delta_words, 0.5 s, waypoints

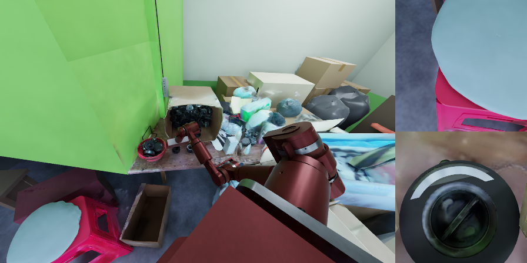R -106 683 617, -20 87 44, 92 1 39, 57. L -669 709 -10, -55 68 50, 68 1 73, 74. Base. Head -47 43. Camera 739, 5 65 76, 100 -7 0

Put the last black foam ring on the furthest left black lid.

R right 1 near 2 tipaway 0 open 17 L right 0
